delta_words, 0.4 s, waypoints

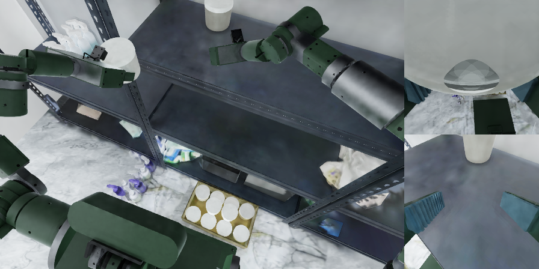R 80 487 549, -18 66 73, 97 1 23, 86. L -232 474 459, 28 73 62, 92 -1 -40, 81. Camera 1578, 0 87 49, 100 0 0

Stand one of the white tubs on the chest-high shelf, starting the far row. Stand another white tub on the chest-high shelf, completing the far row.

R right 14 down 10 near 122 tipnear 2 ccw 6 tipright 1 L right 86 up 3 away 83 ccw 11 close 40
